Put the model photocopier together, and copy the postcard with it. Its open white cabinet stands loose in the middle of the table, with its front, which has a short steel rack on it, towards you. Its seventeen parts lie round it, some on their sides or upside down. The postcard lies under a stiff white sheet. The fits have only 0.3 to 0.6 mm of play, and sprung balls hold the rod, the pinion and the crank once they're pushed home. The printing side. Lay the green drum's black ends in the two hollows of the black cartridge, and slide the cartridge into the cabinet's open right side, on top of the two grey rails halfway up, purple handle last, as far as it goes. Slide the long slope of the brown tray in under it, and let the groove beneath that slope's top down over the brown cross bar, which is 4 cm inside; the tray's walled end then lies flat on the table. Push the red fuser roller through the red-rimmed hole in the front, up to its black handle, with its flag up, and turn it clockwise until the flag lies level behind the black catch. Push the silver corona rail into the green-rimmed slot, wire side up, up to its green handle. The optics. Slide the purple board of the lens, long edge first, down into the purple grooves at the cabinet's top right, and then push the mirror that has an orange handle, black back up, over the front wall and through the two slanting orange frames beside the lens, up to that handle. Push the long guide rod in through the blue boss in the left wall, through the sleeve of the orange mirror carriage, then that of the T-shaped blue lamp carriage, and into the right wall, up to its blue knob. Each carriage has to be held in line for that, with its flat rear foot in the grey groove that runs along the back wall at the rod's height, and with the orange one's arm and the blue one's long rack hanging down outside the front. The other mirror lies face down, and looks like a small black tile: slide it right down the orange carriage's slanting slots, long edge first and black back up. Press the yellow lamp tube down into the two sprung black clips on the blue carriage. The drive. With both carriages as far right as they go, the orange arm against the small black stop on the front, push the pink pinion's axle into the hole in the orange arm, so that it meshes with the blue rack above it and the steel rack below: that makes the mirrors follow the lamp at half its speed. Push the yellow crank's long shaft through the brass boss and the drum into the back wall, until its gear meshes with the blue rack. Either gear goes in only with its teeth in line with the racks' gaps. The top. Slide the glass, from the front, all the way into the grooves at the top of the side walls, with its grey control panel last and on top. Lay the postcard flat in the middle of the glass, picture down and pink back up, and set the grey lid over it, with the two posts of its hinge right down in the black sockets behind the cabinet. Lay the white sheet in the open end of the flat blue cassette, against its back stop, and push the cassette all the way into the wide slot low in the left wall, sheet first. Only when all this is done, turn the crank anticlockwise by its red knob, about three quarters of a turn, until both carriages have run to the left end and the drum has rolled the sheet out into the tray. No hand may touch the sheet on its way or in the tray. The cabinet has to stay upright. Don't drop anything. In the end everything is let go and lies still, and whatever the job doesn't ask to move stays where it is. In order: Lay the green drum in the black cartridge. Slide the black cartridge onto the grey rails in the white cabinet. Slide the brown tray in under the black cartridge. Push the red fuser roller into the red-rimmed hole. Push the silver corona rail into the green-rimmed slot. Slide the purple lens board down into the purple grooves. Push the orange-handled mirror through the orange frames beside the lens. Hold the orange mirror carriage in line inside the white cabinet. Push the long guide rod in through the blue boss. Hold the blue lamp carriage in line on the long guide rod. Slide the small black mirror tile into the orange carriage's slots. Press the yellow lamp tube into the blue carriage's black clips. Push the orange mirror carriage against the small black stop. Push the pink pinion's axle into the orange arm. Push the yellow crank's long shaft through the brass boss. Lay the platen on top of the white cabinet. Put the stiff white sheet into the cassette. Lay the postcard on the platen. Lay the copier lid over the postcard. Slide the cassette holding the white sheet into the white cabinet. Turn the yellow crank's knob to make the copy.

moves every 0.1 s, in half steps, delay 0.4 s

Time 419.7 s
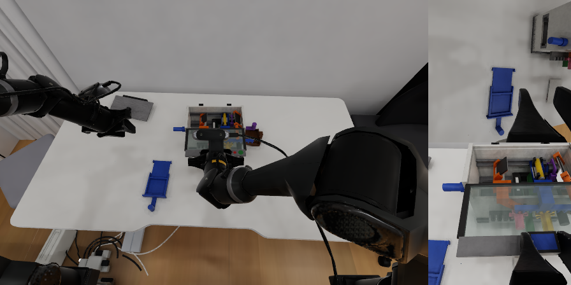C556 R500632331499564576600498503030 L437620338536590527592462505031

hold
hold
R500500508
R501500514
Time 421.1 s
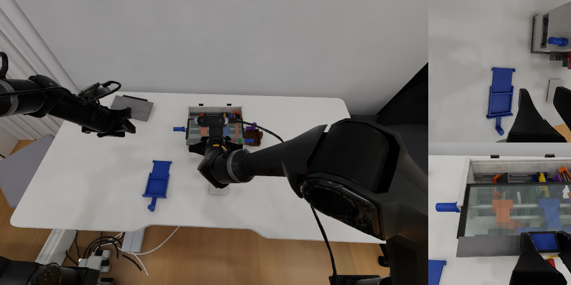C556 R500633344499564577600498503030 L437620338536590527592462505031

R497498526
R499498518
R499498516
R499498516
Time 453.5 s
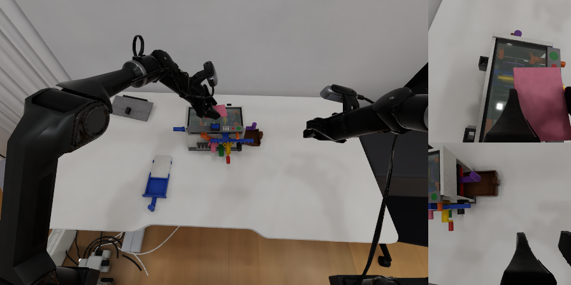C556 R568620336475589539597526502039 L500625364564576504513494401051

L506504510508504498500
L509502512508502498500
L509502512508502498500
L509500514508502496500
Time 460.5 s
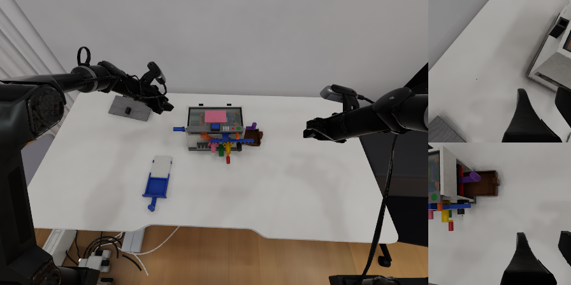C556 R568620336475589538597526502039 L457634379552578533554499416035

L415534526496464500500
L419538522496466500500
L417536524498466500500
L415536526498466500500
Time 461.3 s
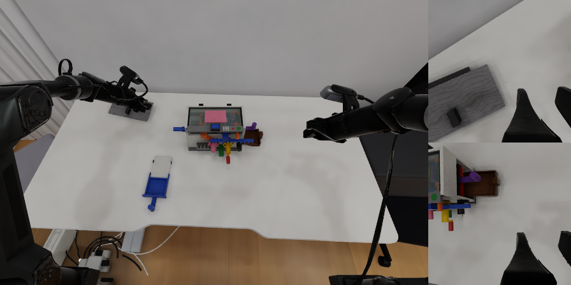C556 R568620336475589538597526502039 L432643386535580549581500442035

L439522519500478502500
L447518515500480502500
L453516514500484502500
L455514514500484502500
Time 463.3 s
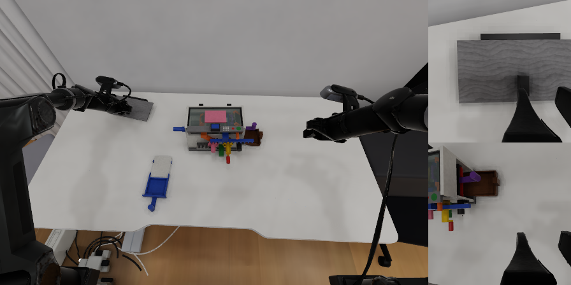C556 R568620336475589538597526502039 L408656394515581556597500475035

hold
hold
hold
L504514506
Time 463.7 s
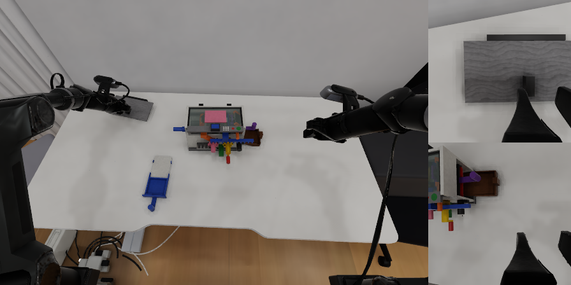C556 R568620336475589538597526502039 L406655394514581557597501476035

L505526512
L507532514
L508526510
L506520508
L508516508
L508516508
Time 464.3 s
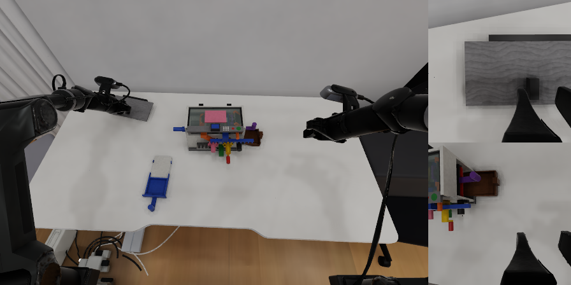C556 R568620336475589538597526502039 L406659396514581557597501476035

L510516508
L512518507
L512516507
L512510503
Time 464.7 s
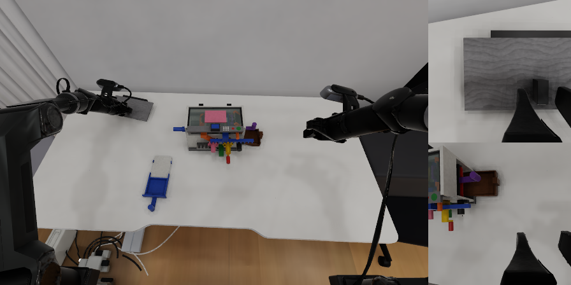C556 R568620336475589538597526502039 L406662397513581557597501476035

L512506501
L510502502
L510500502
L510500500
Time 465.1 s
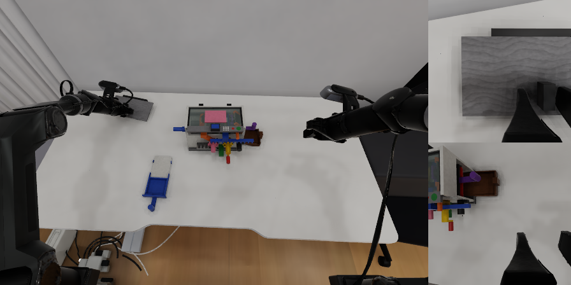C556 R568620336475589538597526502039 L406664398513581557597501476035

L512500499
L510500500
L506500498
hold
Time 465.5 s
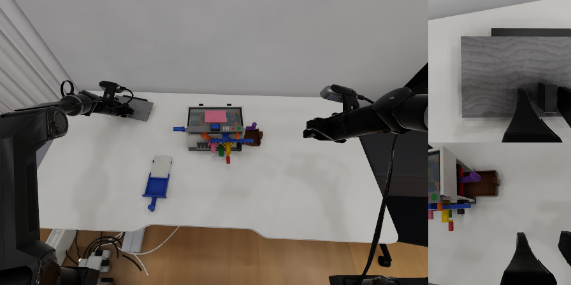C556 R568620336475589538597526502039 L406665398513581558597501476035

hold
hold
L500500498498502500466
L500500498498502500466
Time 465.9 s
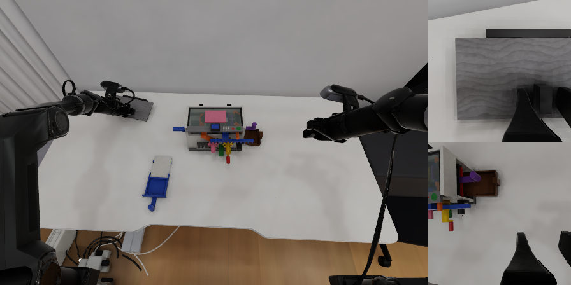C556 R568620336475589538597526502039 L407665398513581557597501476035

L500500498498500500482
L500500500500500500489
L502500500500502500489
L500500500500502500489
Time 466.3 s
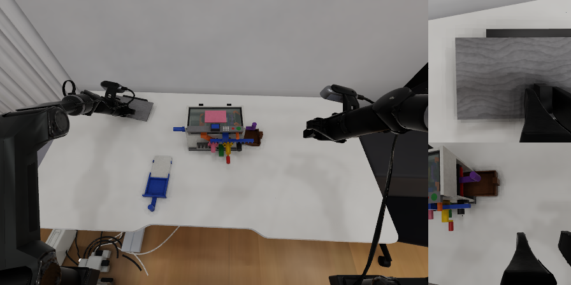C556 R568620336475589538597526502039 L407665398513581557597501476015

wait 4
L502464498
L506430496
L537406482496496500490
L565392477496492500490
L595396469494490500490
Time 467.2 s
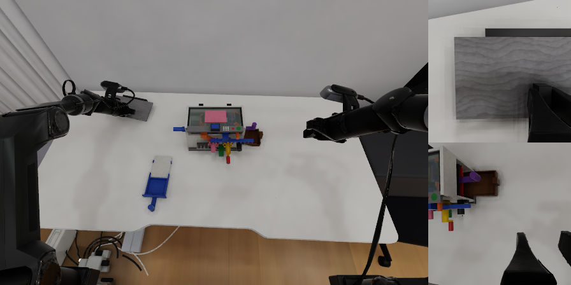C556 R568620336475589538597526502039 L407665398513581557597501476012

L609406467494490500490
L608412465494488500490
L604414463496486500490
L590424466496486500490
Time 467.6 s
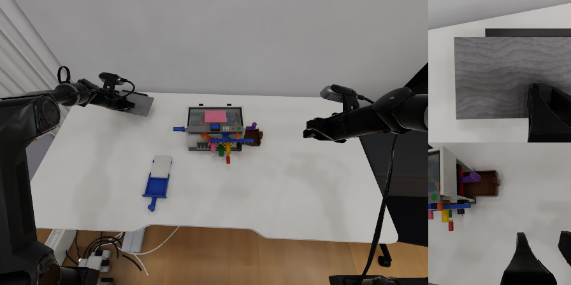C556 R568620336475589538597526502039 L413652394513584553597500476012

L581436468496488500490
L571446471496490500490
L547462480498492498490
L551464480498492498490
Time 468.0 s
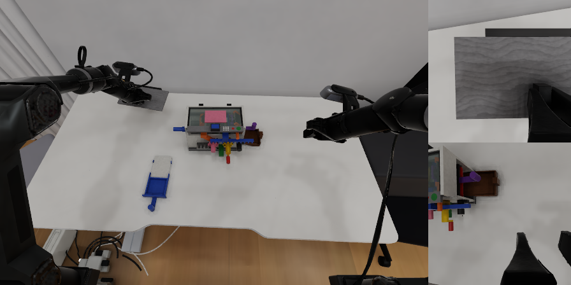C556 R568620336475589538597526502039 L433637388509586549598501481012

L559462477496492498490
L571456471496492498490
L555462481
L557458485502494498490
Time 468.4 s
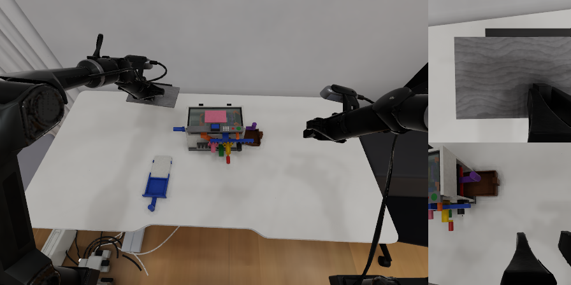C556 R568620336475589538597526502039 L442631384507588547599501485012

L563456485502492498490
L575452478500490498490
L561458485500494498490
L561462483500494498490
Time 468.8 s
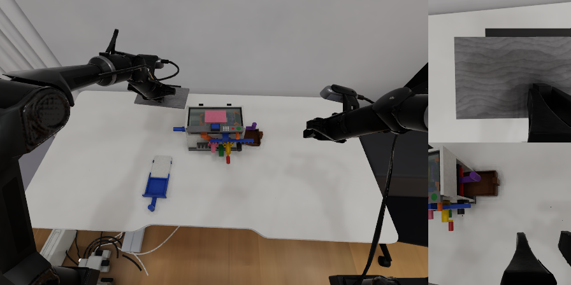C556 R568620336475589538597526502039 L452628379505590543599501487012

L565466481500492498490
L577466476498490498490
L561472483500494498490
L563480481498494498490
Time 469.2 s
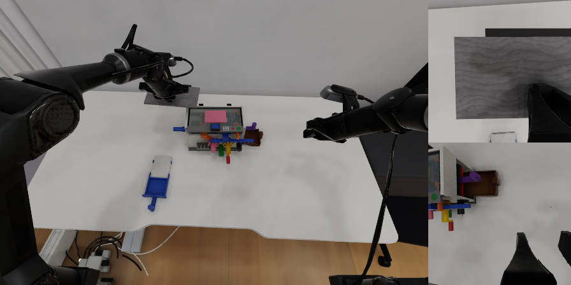C556 R568620336475589538597526502039 L463623375503591541600501490012

L565488477496494500490
L577490472496492500490
L561492477498494500490
L559494479498494500490
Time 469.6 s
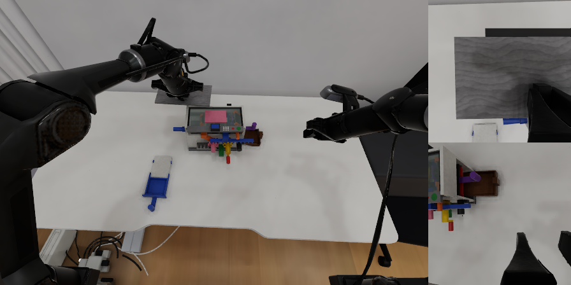C556 R568620336475589538597526502039 L473619372502592540600501493012

L555494481498492500490
L555494481496492500490
L551496482496494498490
L541496484
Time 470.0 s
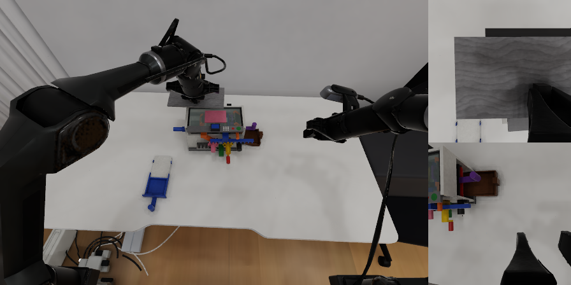C556 R568620336475589538597526502039 L484617368500593537600501496012

L531504488
L524510493
L520512495500496500490
L518512499
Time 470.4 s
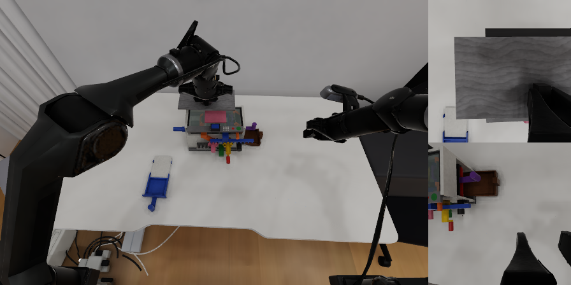C556 R568620336475589538597526502039 L493617365498594535600502499012

L516510499
L514508497
L514508499
L512504499
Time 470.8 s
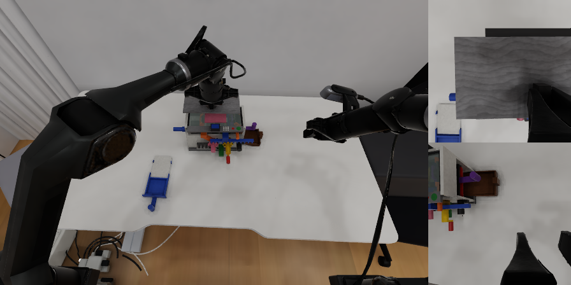C556 R568620336475589538597526502039 L496619363498594533600502500012

L510500502
L508498504
L506496504
L506496504
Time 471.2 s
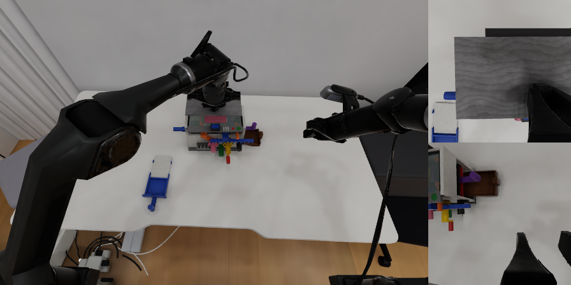C556 R568620336475589538597526502039 L497621362497594533600503500012

L506496504
L506496504
L506496504
L504498504
L504498504
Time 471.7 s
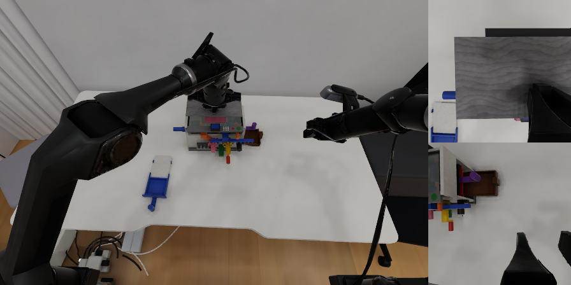C556 R568620336475589538597526502039 L497621362497594533600503501012

hold
hold
hold
hold
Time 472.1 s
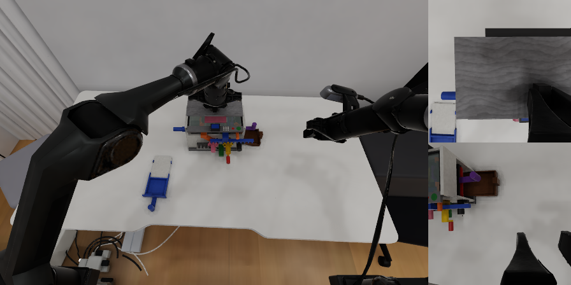C556 R568620336475589538597526502039 L498621363497594534600502501012

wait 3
L500506500
L498512500
L498518498
L498516496
L496520496
L496522496
